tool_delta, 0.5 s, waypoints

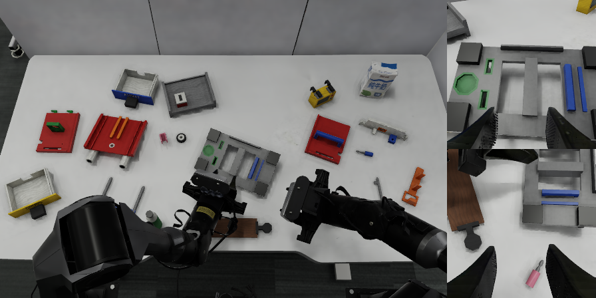R 139 721 219, -48 80 37, 31 -24 92, 40. L 0 776 291, 31 48 82, 93 0 -36, 38. Camera 840, 0 90 43, 100 0 0

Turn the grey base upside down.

R500500500500500500501 L496509557495502503499
